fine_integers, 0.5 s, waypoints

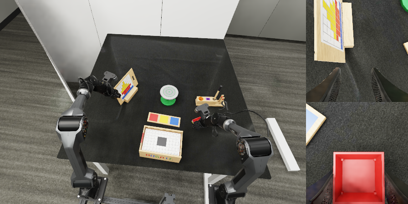R 378 -234 58, 37 21 -90, 47 -88 -1, 58. L 477 272 174, 39 -37 -84, -50 -85 15, 39. Camera -137 33 999, 57 2 -82, 6 -100 2
37794,-23426,5796,-28661,-7200,-6429,5812,47698,27209,17412,26944,-6672,6971,3874

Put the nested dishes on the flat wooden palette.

41536,-9943,7472,-24944,-14021,-5440,1770,34132,24016,19152,28205,-9496,5095,3958
